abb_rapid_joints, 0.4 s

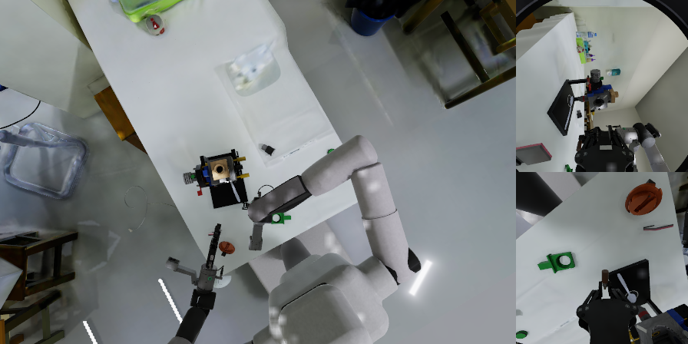R joints 94 17 -119 -106 16 33 49, 320 22 69, 11 10 -99, 62 77 15, 12. L joints -35 77 103 -108 -138 -13 -61, 321 166 147, 69 -72 10, -13 1 99, 26. Camera 352 -34 1318, 5 -2 -100, -55 -84 -1
T_ROB_R: MoveAbsJ [94.1,16.5,-118.6,-106.1,16.0,33.3,48.7], vmax, fine, tool0;
T_ROB_R: g_MoveTo 11.7;
T_ROB_L: MoveAbsJ [-34.9,76.7,103.3,-107.9,-138.2,-12.6,-60.7], vmax, fine, tool0;
T_ROB_L: g_MoveTo 26.5;

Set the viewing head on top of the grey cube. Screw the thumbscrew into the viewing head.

T_ROB_R: MoveAbsJ [93.4,21.0,-115.3,-115.6,11.6,43.3,35.6], vmax, fine, tool0;
T_ROB_R: g_MoveTo 0.0;
T_ROB_L: g_MoveTo 27.2;
